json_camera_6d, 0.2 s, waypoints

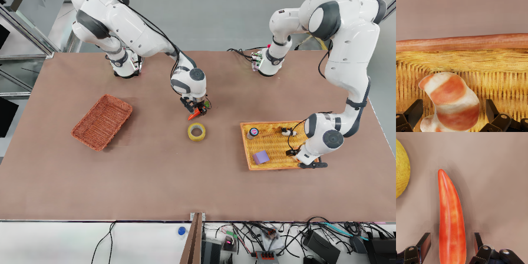R 6 -145 1026, 3 34 94, -60 -75 29, 63. L 588 133 910, 21 33 92, -98 7 20, 85. Camera 938, -2 -34 -94
{"right": {"position": [0.006, -0.145, 1.026], "rotation": [-0.802, 0.570, -0.179, -0.597, -0.750, 0.285], "gripper": 0.063}, "left": {"position": [0.588, 0.133, 0.910], "rotation": [0.005, 0.943, -0.334, -0.978, 0.074, 0.196], "gripper": 0.085}}

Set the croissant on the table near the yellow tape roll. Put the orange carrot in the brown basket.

{"right": {"position": [0.007, -0.141, 1.034], "rotation": [-0.803, 0.569, -0.179, -0.596, -0.750, 0.287], "gripper": 0.059}, "left": {"position": [0.592, 0.140, 0.915], "rotation": [0.013, 0.941, -0.338, -0.976, 0.085, 0.200], "gripper": 0.081}}
